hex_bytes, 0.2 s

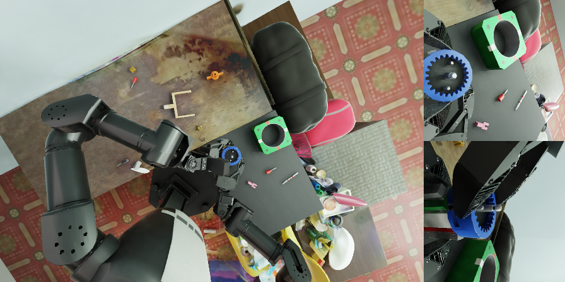R 89 779 -130, 21 25 95, 98 1 -22, 75. L 85 724 -138, 70 71 -7, -11 0 -99, 78. Camera 819, 0 99 -11, 100 0 0

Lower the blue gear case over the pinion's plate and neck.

801804804800800800A277F78048128008008009C6
